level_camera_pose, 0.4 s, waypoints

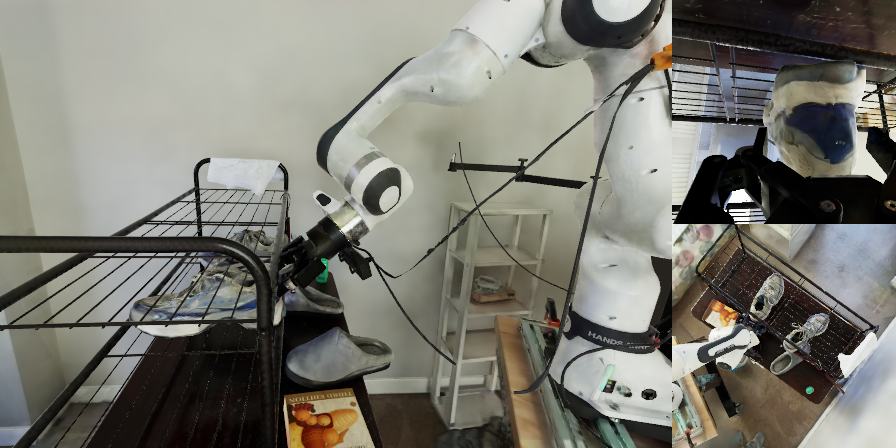R -113 295 592, -75 61 -26, 33 1 -94, 88. Camera 510, 1 27 96, 100 -5 0
R472574398425561474533501406088

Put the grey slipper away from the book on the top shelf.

R486570405425560473533500406084
